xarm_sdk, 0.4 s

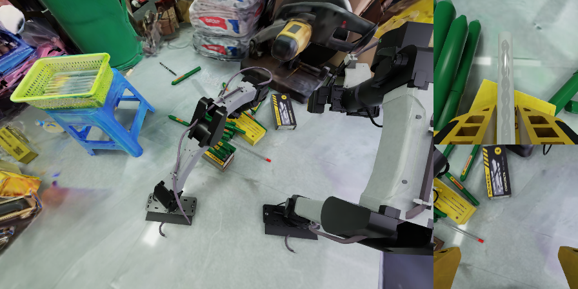R 269 -275 324, 48 -1 -88, -3 -100 0, 94. L 450 38 64, 31 56 -77, 93 -33 14, 19. Camera -83 3 712, 47 9 -88, 10 -99 -5
right.set_servo_cartesian([268.7, -274.8, 323.6, -179.7, -28.8, -1.7])
right.set_gripper_position(850)
left.set_servo_cartesian([450.0, 37.7, 63.9, 169.7, -38.5, 77.1])
left.set_gripper_position(169)

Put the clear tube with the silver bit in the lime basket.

left.set_servo_cartesian([452.6, 44.3, 54.2, 171.4, -37.1, 76.7])
left.set_gripper_position(52)
